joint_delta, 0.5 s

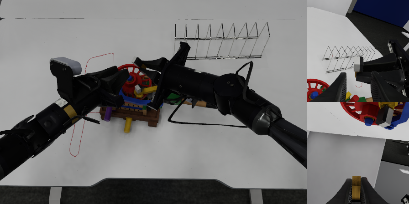R joints 30 93 -61 85 19 69, 354 17 253, 51 74 -44, -86 45 -24, 9. L joints -32 71 -37 30 -21 -54, 318 77 291, 74 -64 -22, -51 -74 45, 28. Camera -7 -10 853, 42 1 -91, 2 -100 -1

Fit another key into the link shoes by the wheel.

R500500500500500500491 L499506491517509490501
